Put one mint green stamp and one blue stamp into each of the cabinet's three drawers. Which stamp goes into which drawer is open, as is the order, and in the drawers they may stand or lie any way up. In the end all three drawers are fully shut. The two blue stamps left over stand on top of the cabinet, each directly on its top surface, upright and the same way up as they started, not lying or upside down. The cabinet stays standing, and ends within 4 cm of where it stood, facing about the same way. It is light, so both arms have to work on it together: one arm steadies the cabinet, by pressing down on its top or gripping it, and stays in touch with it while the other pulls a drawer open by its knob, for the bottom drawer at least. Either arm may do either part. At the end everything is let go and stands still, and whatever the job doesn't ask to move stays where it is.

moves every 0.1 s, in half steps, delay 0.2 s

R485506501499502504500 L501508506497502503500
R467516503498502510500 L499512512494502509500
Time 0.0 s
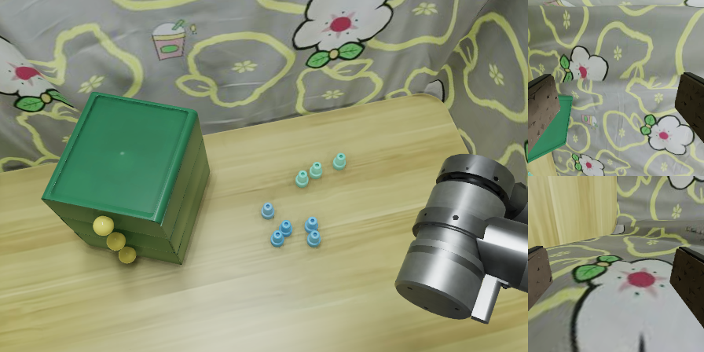C562 R611657326479558579488418556078e544593295 L399595300476535591491406534078e427655254

R437524508492504519500e494402501 L501530521486506517500
R411532511488506524500e500366502 L502544527483508523500
R383528517484504527460 L504566528477514530500
R365530517480500526460 L508580528474522535500e470544395
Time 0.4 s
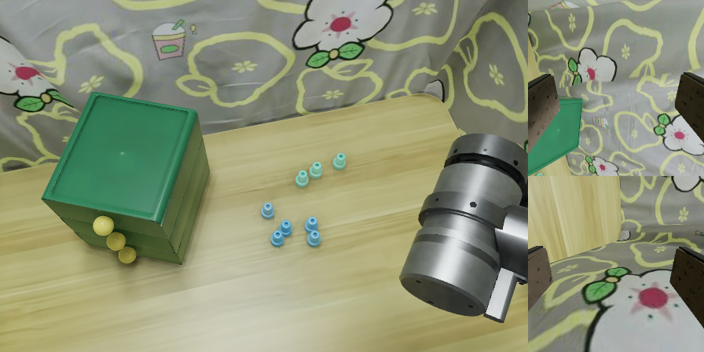C562 R606660326479560577494420560078e542582294 L399599302476539589498408540078e427657250

R357516517479492520460e528336457 L509590523476526534500e465542373
R359508518477486511461e544342461 L511596517478530534500
R360494520478480505475 L513602507480534533500
R358488520482472500500 L515602499483536531500
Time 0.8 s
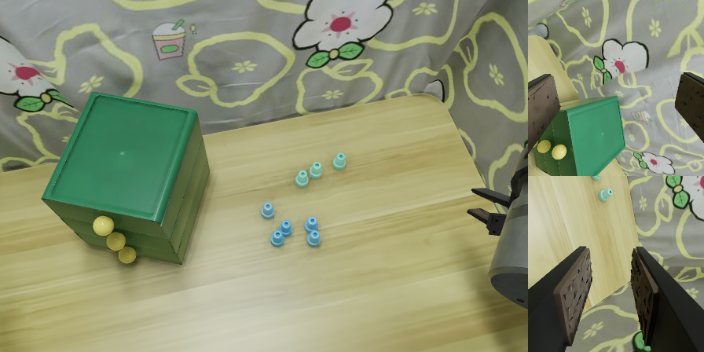C562 R579667329468568566507432573013e545547284 L403617308481550585530421553078e423667224

R356482521485466493500 L518604492485538529500e473494338
R356478521489462487500 L521604488490540528500e468480341
R356476521493458484500 L520604484492540527500
R357476523498456483500 L522606482494540525500
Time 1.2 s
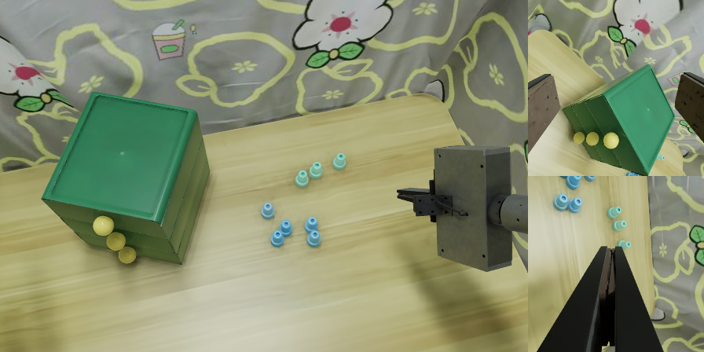C562 R551666332460578547489444582000e554524274 L408638309493556583561437548078e420668193

R357478523502456482500 L524604485499538524478
R360482522506454483500 L526602483501538525478
R360486522508454483500 L530600486503536525494
R364488523510456484500 L531598491505534524500
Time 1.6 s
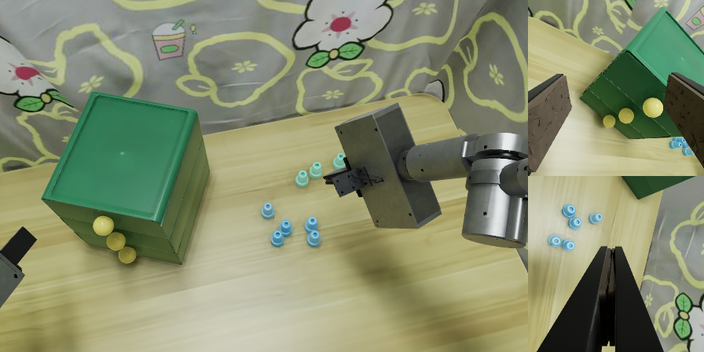C562 R522662337459585533457450575000e562516274 L415660306507558581583452527059e415659165

R370490522511460486500 L535596498509532525500
R376492521511462488500 L536596502513530525500
R379496520513462489500 L541594509517528526500
R378498522515464489500 L540592515519524527500
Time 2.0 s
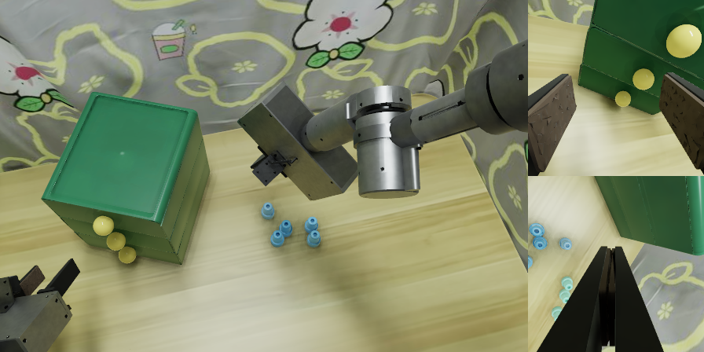C562 R495660341460588526430452553000e565520287 L423681305517556581595467502056e408651154

R378500522514464491500 L540580521519520525500
R381504520514464491500 L537570525519516523500
R402504517512472492500 L529554527518512518500
R422504511509478496500 L523542526515508516500
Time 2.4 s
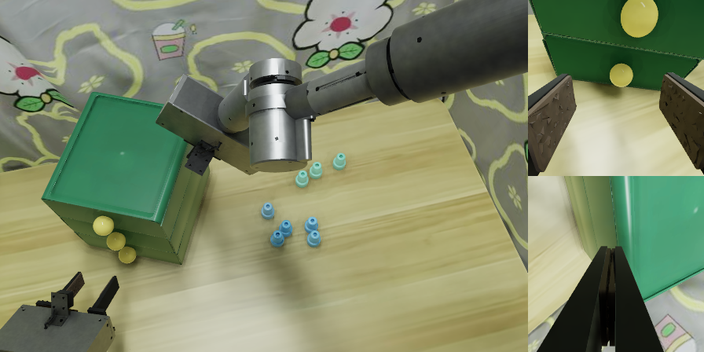C562 R470660346461589525415455526000e564532299 L432701307522550584598486483056e406650153

R443504508507484497500 L514526520512504511500
R454502506506488499500 L509516516510502508500
R475500503504492499500 L502506511505502505500
R489500502 L496496507
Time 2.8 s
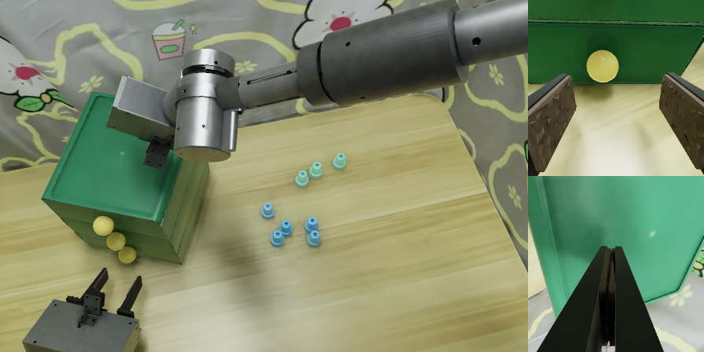C562 R456661349461589524410457510000e558544303 L438710311522544587597497477056e411654156

R494498501 L493494505
R496496501 L493494505
R496496501 L493494505
R494498501 L495494505
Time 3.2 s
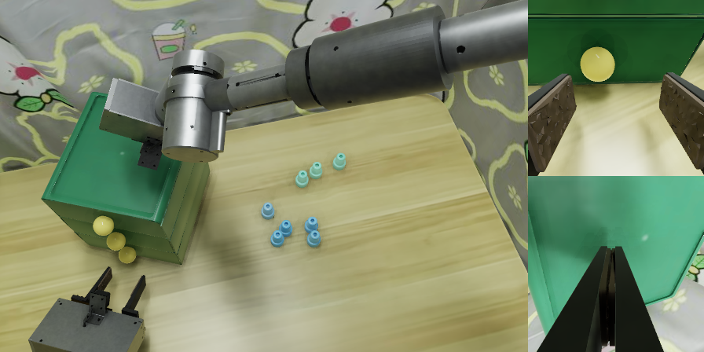C562 R454661349461589524410458508000e557546303 L439711311522544587597498476056e413654157

R493496503 L495496503
R496496501 L493496505
R496498501 L493494505
R494498501 L493494505
R494496501 L493494505
R495496503 L493494505
R496498501 L493496503
R496496501 L498498502
R494496501
R494496501 L498498502
R496498501
R496498501
R493504503 L494502517
R491512504 L489506530
R491518502 L493508541
R491518502 L498514547
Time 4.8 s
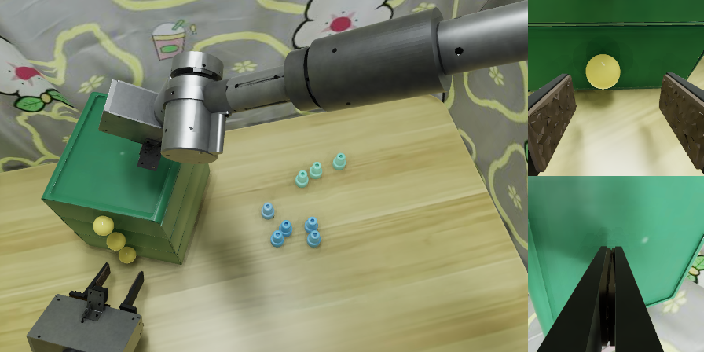C562 R454661349461589524410458508000e557547303 L438710313522543588597499476056e412655158

R496516499 L504510538502500500490
R500512498 L505508526502500500490
R498504500 L503504513502500500471
R496498501 L501500504500500500474
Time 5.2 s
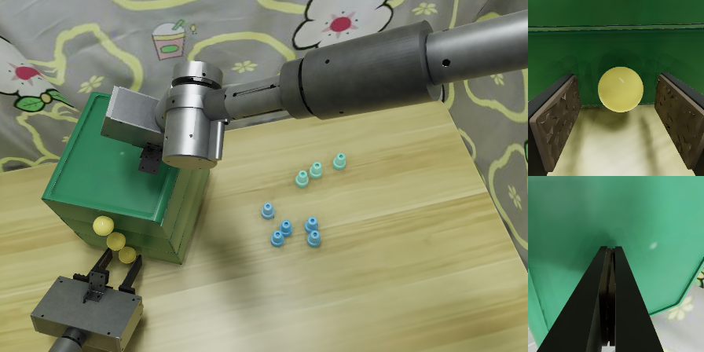C562 R453665349460588525410457508000e556550303 L437713322522543588597500476048e410659166

R496500501 L500500502500500500491
R494498501 L500500502500500500491
R496498501 L500500500500500500491
R496498501
R494498499
R496498499
R496498501
R496498501
R496498501
R496498501
R496498501
R496498501
R496498501
R496498499
hold
L498500491
L496500481
L491500465
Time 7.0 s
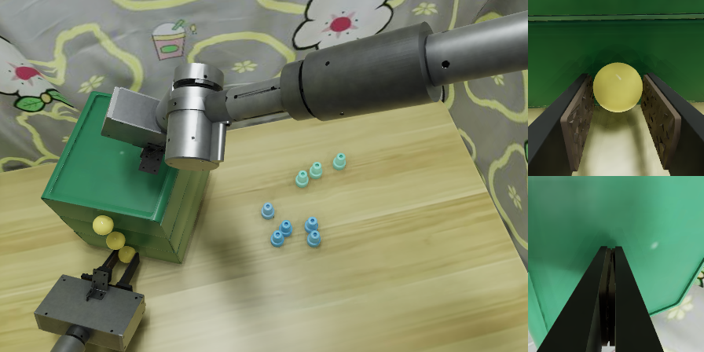C562 R453665350460588525410457507000e556550303 L437715322522543588597500476031e411659167

L490500453
L487500440
L484502427
L483502422
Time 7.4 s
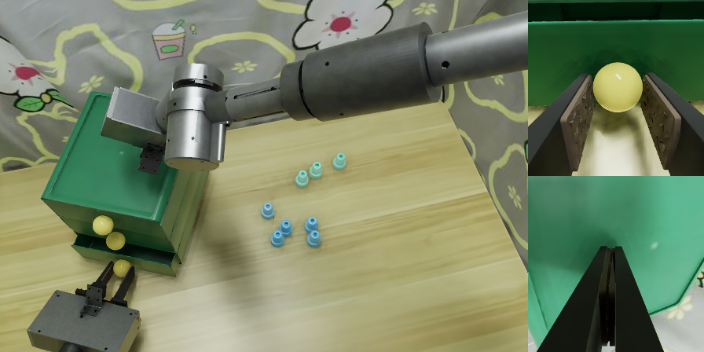C562 R453665350460588525410457507000e556550303 L435715314521543588597500477031e410655160

L483502420
L486502427
L486502433
L488500452
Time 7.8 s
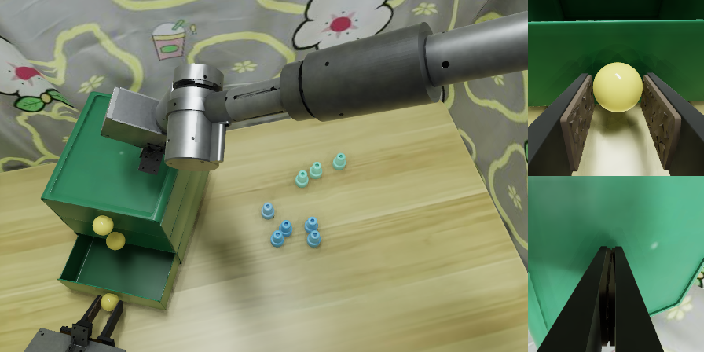C562 R453665350460588525410457507000e556550303 L432715299521543588597500477031e408647148

L491502465
L498502483
L499500496
hold
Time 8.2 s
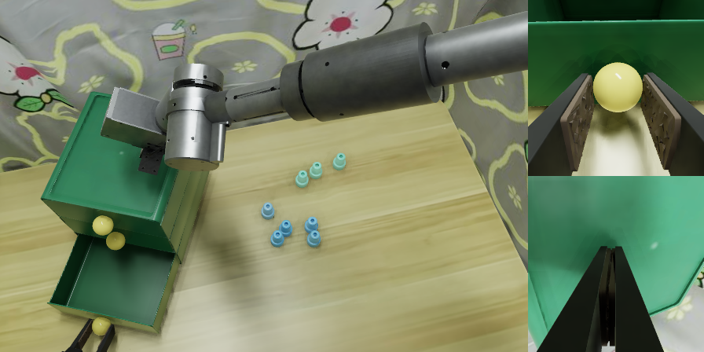C562 R453665350460588525410457507000e556550303 L430715290521543588597500477031e407641142

hold
R504482499
R507464497
R524458495
R536456494
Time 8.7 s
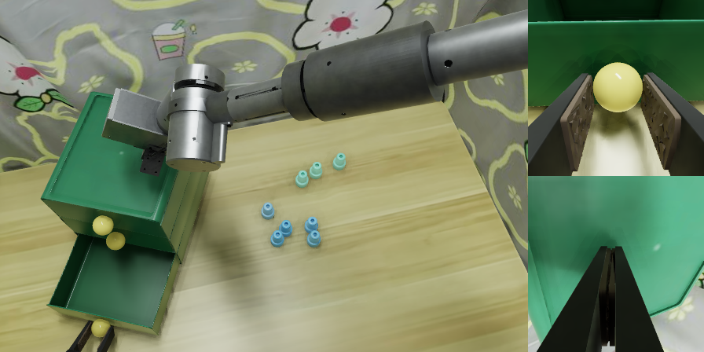C562 R454665348461589524410458507000e556548303 L430715289521543588597500477031e407640141

R571484493495500493500
R600510494492498488500
R612550496488496479500
R609574498485496474500
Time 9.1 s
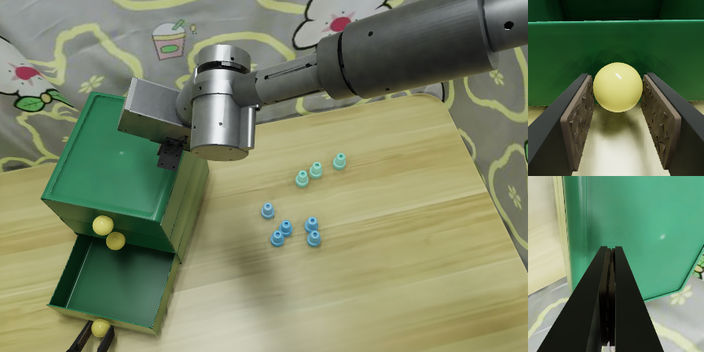C562 R465659346463590522408461507000e562539303 L430715289521543588597500477031e407640141

R590602500482496469540
R573618504481494467540
R565624502482494469526
R567622501484496472500
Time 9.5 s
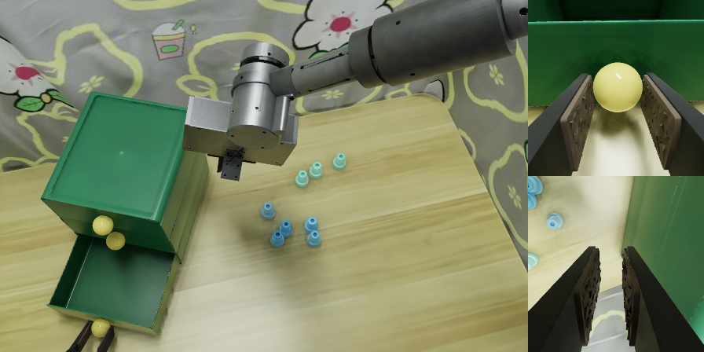C562 R486676347482598511402481507025e567545311 L430715289521543588597500477031e407640141

R560604499488498481500
R549588499492498490500
R534560502
R522542501
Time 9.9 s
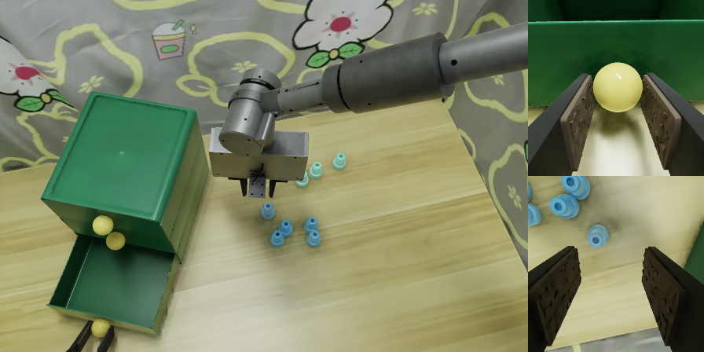C562 R498697347498600501400498505040e564564316 L430715289521543588597500477031e407640141

R510520502
R504506501
hold
hold
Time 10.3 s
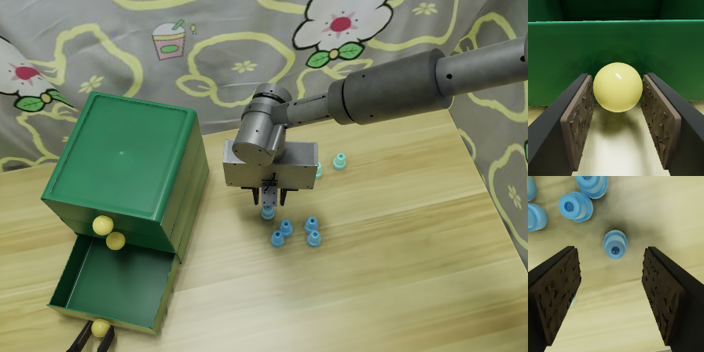C562 R503706347500600499400500504040e564570318 L430715289521543588597500477031e407640141

hold
R498516502502502498500
R498534502
R498548498
R500552498
R500542498
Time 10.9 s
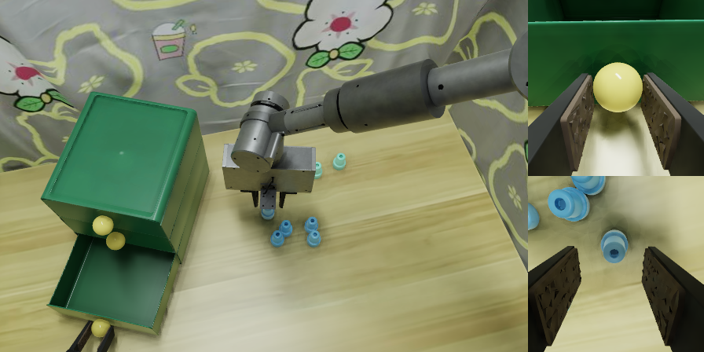C562 R503711348500600500400500505040e563573317 L430715289521543588597500477031e407640141

R500530498
R500516498500500500470
R500506498500500500470
R500500500500500500487
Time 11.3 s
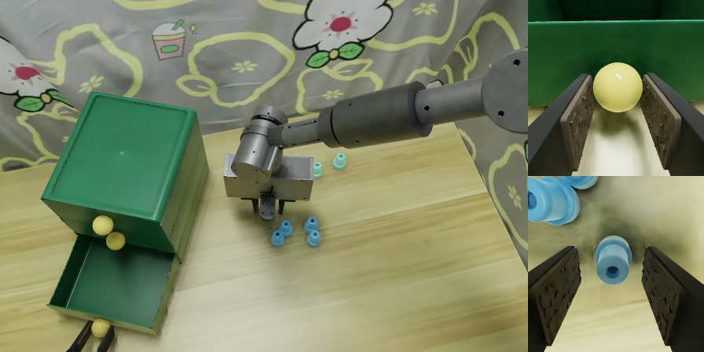C562 R502718348500600500400500505040e562580316 L430715289521543588597500477031e407640141

R500500500500500500492
R500500500500500500492
R500500500500500500492
hold
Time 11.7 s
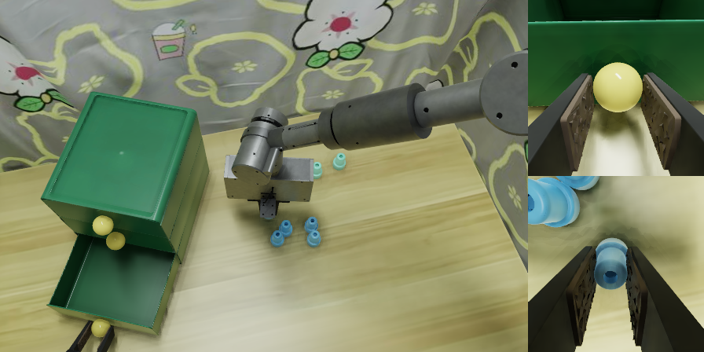C562 R503719347500600500400500505018e562580316 L430715289521543588597500477031e407640141

hold
R500476500
R500454500
R499436504
R499430504
R500458502
R500488502
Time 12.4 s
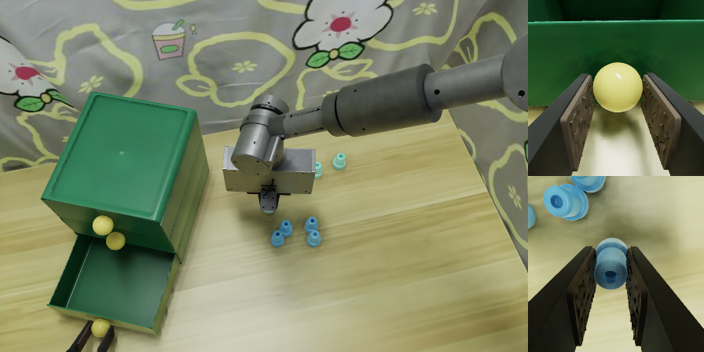C562 R503709348500600501400500504018e562573316 L430715289521543588597500477031e407640141

hold
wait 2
R490492488
R481486475
R463472455501500506490
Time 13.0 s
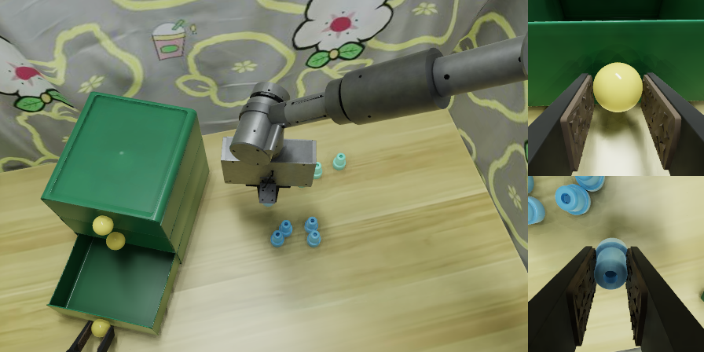C562 R502705348500600501400500505018e563568316 L430715289521543588597500477031e407640141

R447460435501500513490
R434448420505500522490
R426442412506500530490
R422446409507500534490
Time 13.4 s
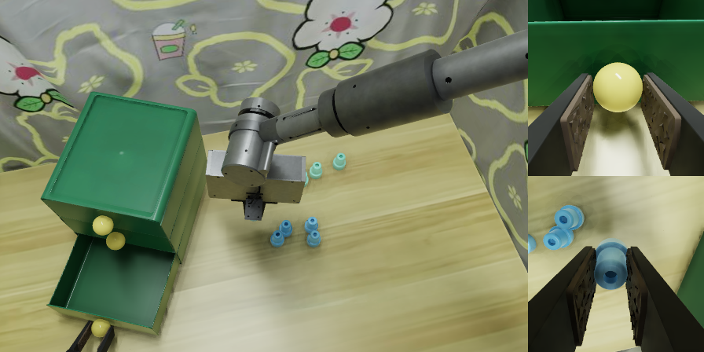C562 R496701339496600501400496505018e561562313 L430715289521543588597500477031e407640141

R420452410509500535490
R411474423507500532490
R401494439508500530490
R390524459506500526490
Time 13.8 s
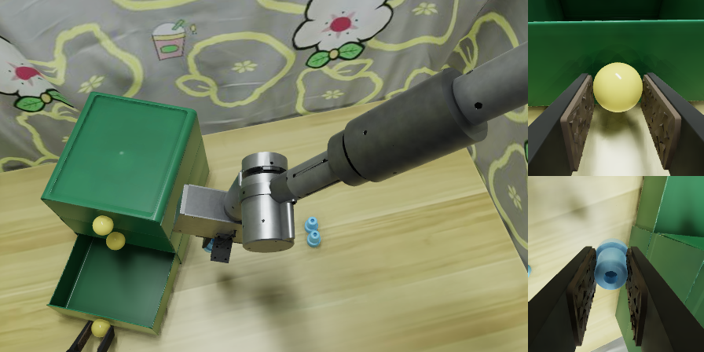C562 R476689318469595507405468506018e554546298 L430715289521543588597500477031e407640141

R381542473505498522490
R392562486501500513490
R399572492500500508490
R425572497
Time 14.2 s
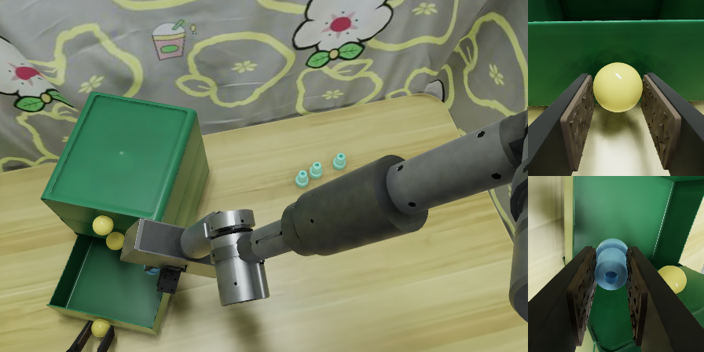C562 R452694311452587511413452505018e542556284 L430715289521543588597500477031e407640141

R449566501
R469556499
R482548498
R492536498
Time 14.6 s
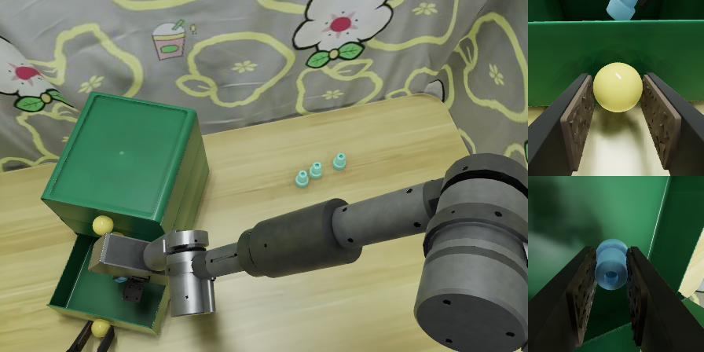C562 R438708311450586511414449505018e539578286 L430715289521543588597500477031e407640141

R496526499
R498512502
Re506508510
hold
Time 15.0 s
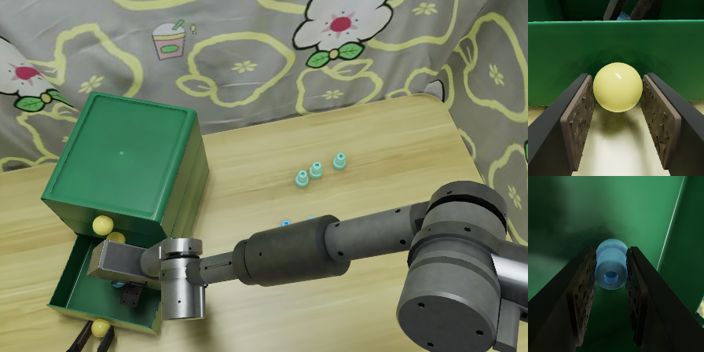C562 R436714311450586511414449506018e539587286 L430715289521543588597500477031e407640141

hold
hold
hold
hold
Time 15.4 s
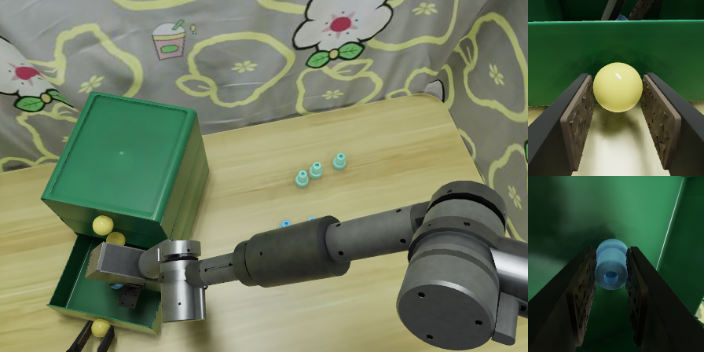C562 R435714311449586511414449505018e540588286 L430715289521543588597500477031e407640141

R500500500500500500514
R500500500500500500514
R504486499500500500508
R507470497
R517442498
